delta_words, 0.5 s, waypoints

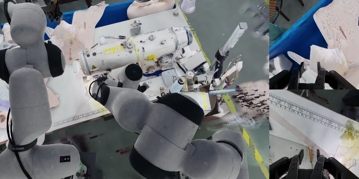R -54 1108 467, -19 95 24, -77 1 -63, 40. L -421 1044 825, 1 100 -1, 90 -1 -43, 40. Camera 1139, 2 93 37, 100 -2 0

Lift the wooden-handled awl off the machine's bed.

R left 5 down 14 away 5 tipaway 0 close 4 L left 11 up 90 near 92 tipnear 2 ccw 25 close 1
